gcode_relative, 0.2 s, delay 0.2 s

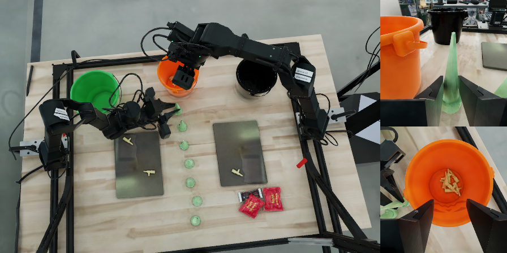R 241 -31 169, 17 30 -94, 87 -48 0, 39. L 137 19 65, 26 -93 -26, -96 -27 -1, 17. Camera -194 -6 1035, 25 -2 -97, -11 -99 -1

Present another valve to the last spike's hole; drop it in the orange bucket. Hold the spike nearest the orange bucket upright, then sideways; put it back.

T1 G91 G1 X-1.3 Y-2.0 Z2.3 A0.0 B0.0 C0.0 S39.5
T2 G91 G1 X3.7 Y-2.9 Z-7.0 A0.1 B-0.1 C-0.2 S0.0
